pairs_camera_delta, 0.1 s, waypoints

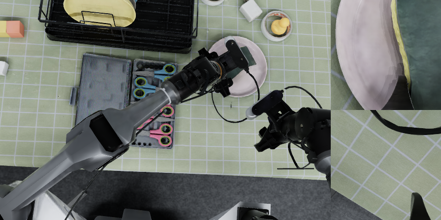R 266 56 789, -9 15 98, 81 -56 16, 37. L 157 -110 890, 34 -11 93, 47 88 -7, 53. Camera 864, 9 -15 -98

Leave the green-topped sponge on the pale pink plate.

R: position x=+0 y=-1 z=+0 rotation rx=+0.0 ry=-0.1 rz=-0.3 | L: rotation rx=-0.4 ry=-0.2 rz=+0.1 grip=+28
